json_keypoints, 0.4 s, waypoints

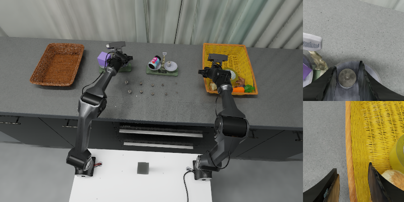R 464 -339 122, 69 -7 -72, -10 -99 0, 34. L 586 166 72, 69 16 -70, 22 -98 0, 29. Camera -174 -18 882, 51 -1 -86, 2 -100 2
{"right": {"points": [381.1, -330.8, 208.6, 466.8, -312.4, 122.3, 461.4, -365.9, 122.3]}, "left": {"points": [502.7, 146.4, 156.1, 591.4, 141.8, 71.7, 580.5, 189.7, 72.0]}}

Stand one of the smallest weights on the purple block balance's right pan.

{"right": {"points": [381.1, -330.6, 208.6, 467.0, -311.7, 122.5, 461.5, -366.3, 122.6]}, "left": {"points": [500.2, 147.0, 163.8, 590.2, 142.4, 81.0, 579.6, 189.0, 80.7]}}
